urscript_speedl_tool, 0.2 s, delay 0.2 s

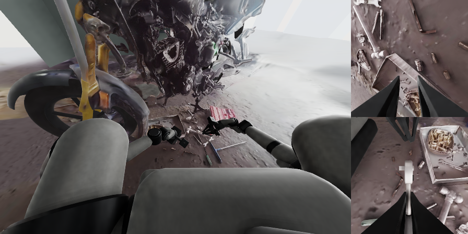R 195 558 396, -81 57 -11, -14 -1 99, 7. L 13 587 370, 30 91 28, -61 41 -68, 28. Base. Camera 750, 0 71 70, 100 0 0

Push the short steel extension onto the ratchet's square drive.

speedl(in_tool([0.000, 0.000, 0.000, 0.00, 0.00, 0.00]), a=5) # right
rq_move(255) # right
speedl(in_tool([-0.033, 0.066, 0.062, -0.46, -0.33, -0.42]), a=5) # left
rq_move(176) # left
set_base([0.000, 0.000, 0.00])
